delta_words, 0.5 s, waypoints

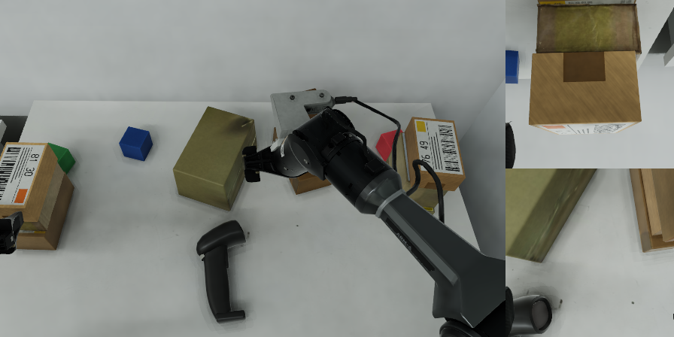R 61 580 390, -14 90 42, 98 6 19, 93. L -407 603 296, 0 62 79, -100 0 0, 93. Camera 779, 2 83 55, 100 -3 0

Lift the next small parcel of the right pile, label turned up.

R right 49 away 77 tipaway 2 ccw 4 tipright 3 open 1 L up 27 near 8 tipaway 1 open 1
